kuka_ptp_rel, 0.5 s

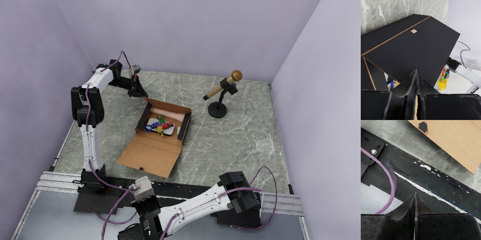R joints 115 108 89 -69 57 83, -44 74 149, 75 38 -54, 48 -87 5, 0. L joints 0 132 112 -63 65 -2, 444 165 141, 10 -90 -42, -10 -42 90, 0. Camera -173 -46 924, 53 2 -85, 8 -100 2

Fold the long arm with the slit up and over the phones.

R: PTP_REL {A1 -5.21, A2 8.31, A3 0.54, A4 6.56, A5 5.66, A6 0.56}
L: PTP_REL {A1 0.70, A2 -5.14, A3 -12.03, A4 5.52, A5 0.22, A6 1.71}
